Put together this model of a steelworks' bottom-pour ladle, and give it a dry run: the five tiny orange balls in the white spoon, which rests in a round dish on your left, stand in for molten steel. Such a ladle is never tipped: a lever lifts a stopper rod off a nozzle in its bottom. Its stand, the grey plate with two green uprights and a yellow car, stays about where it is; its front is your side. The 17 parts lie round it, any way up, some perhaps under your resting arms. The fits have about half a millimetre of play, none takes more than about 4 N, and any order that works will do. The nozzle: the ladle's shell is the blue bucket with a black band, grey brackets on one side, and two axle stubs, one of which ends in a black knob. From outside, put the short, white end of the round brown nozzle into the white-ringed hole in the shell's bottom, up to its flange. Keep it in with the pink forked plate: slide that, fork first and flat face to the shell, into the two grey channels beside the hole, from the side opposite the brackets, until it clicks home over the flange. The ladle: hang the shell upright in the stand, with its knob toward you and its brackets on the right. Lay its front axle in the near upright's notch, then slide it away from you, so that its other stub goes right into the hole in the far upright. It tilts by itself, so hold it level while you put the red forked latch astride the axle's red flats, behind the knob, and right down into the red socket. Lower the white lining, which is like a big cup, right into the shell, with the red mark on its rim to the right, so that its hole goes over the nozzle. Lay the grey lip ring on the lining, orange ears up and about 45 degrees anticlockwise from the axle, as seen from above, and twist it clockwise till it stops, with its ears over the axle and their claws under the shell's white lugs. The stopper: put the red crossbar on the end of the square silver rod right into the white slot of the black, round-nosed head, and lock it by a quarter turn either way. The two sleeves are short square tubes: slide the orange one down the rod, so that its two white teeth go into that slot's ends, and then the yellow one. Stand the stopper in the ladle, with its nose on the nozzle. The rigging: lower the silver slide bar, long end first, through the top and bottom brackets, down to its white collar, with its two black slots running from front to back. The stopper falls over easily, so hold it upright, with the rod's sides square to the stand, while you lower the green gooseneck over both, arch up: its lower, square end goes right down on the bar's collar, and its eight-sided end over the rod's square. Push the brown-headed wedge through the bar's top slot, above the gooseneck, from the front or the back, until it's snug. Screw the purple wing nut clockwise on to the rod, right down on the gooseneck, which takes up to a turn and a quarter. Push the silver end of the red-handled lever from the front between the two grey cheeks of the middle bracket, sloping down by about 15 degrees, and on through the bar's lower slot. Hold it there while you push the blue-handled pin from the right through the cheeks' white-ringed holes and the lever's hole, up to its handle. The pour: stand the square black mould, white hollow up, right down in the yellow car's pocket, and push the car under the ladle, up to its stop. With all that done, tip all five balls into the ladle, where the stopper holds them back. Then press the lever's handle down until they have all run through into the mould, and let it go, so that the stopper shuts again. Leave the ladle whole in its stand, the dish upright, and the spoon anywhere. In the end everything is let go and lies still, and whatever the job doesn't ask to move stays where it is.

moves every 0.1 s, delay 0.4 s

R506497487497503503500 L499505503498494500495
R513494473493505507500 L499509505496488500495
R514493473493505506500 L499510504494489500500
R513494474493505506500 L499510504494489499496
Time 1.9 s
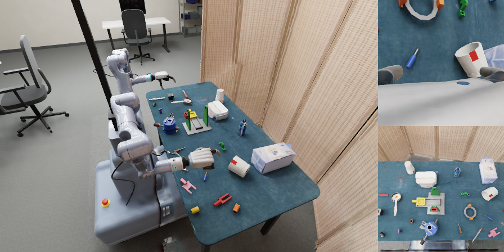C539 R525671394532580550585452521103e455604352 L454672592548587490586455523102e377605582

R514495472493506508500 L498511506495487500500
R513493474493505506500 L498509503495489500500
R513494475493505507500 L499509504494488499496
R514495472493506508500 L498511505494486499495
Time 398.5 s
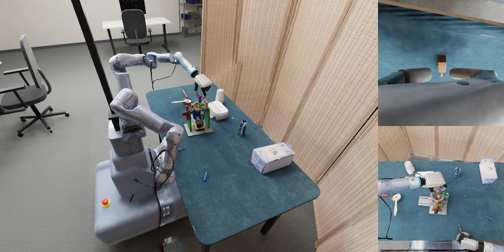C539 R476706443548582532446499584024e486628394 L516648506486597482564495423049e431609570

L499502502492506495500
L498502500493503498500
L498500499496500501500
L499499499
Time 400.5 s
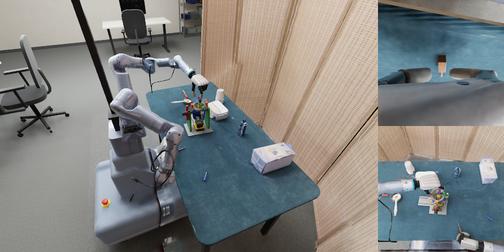C539 R476706443548582532446499584024e486628394 L512648507490595472559483421054e427618570

L496501504
L496501504
L495500505
L496500506
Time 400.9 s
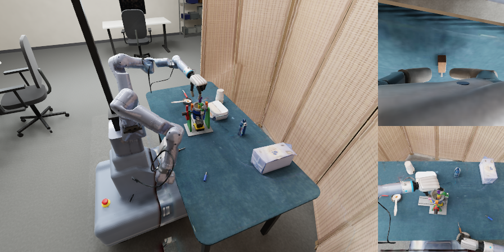C539 R476706443548582532446499584024e486628394 L509649507490596472559483421054e424618571

L498499506
L498499507
L499499507
L501500506
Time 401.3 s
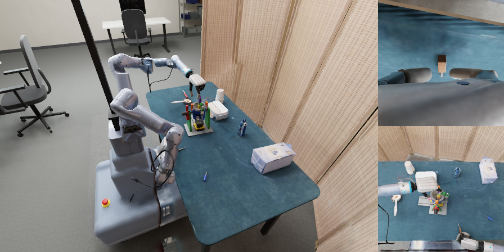C539 R476706443548582532446499584024e486628394 L508649509490596472559483421054e422619572

L502500507
L502499506
L501499503
L501499502
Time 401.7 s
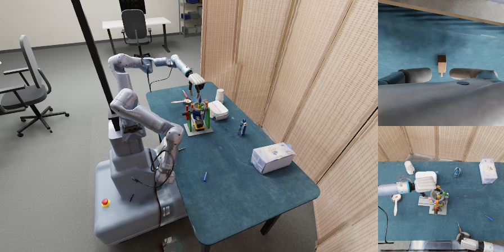C539 R476706443548582532446499584024e486628394 L507649512490596472559483421054e422618573

L502499502
L502499501
L502499501
L502499501
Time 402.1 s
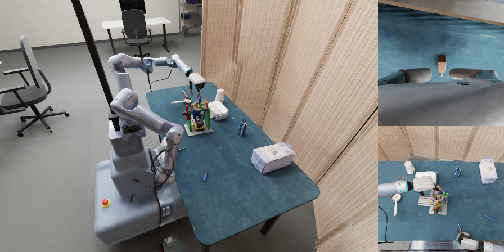C539 R476706443548582532446499584024e486628394 L507649514490596472559483421054e422618572

L503499501
L503499501
L502499501
L502499500
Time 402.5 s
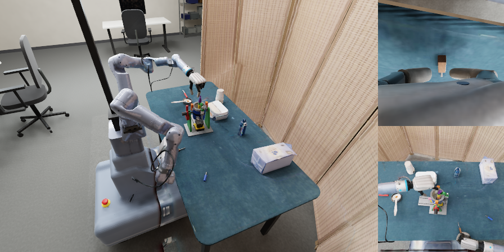C539 R476706443548582532446499584024e486628394 L508649515490596472559483421054e423618572

L503499500
L503499500
L505500499
L506500499
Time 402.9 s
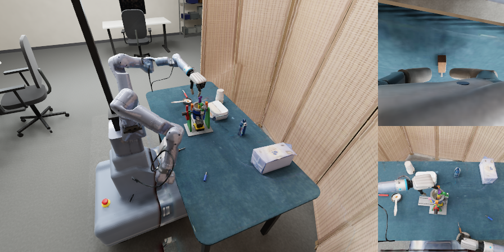C539 R476706443548582532446499584024e486628394 L509649515490596473559483421054e424618572

L505499499
L505499498
L506499496
L505499496
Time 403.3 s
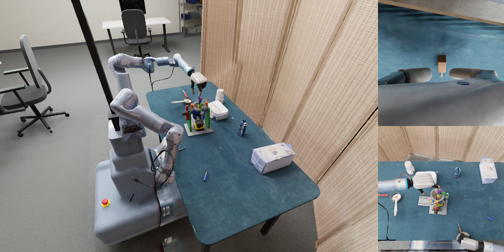C539 R476706443548582532446499584024e486628394 L511649516490596473559483421054e425617571

L504500495
L504500494
L504500494
L503500494
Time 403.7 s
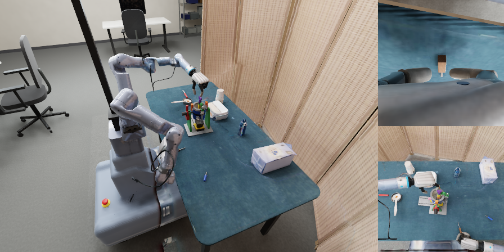C539 R476706443548582532446499584024e486628394 L513649515490596473559483421054e428617570

L502501493
L502501494
L500501493
L499501493
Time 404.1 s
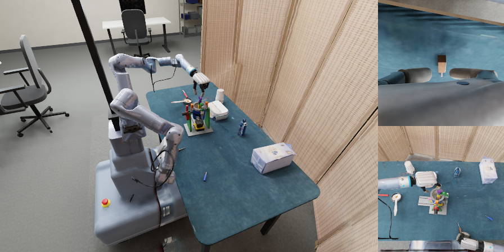C539 R475706443548582532446499584024e486628394 L515648513490596472559483421054e429617569

L498501494
L498501497
L498501497
L499501498
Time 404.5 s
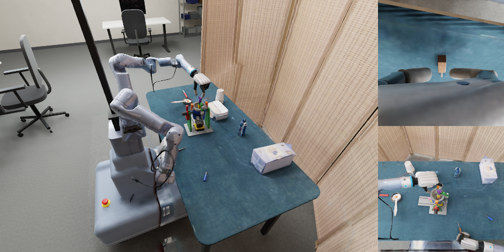C539 R475706443548582532446499584024e486628394 L515648511490596472559483421054e429617568

L499501498e500496502
L498501498
L497500498
L497500499
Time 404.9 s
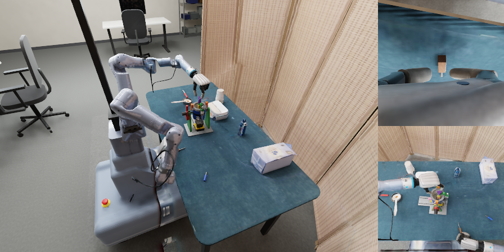C539 R475706443548582532446499584024e486628394 L514648509490596472559483421054e429617568

L497501499
L497501499
L497501498
L496501498
